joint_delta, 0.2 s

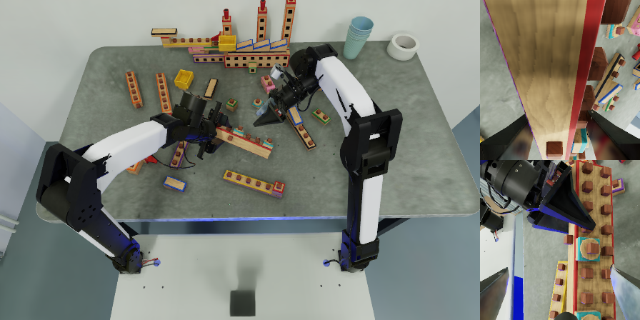R joints 17 121 114 -85 -56 -52, 352 -54 192, -26 79 -56, 82 -12 -55, 86. L joints -31 94 64 -19 13 -90, 355 42 114, 41 -52 -75, 67 -39 63, 43. Camera -125 -9 823, 48 1 -88, -1 -100 -1

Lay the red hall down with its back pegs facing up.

R495518489517498494501 L494468477555493521457
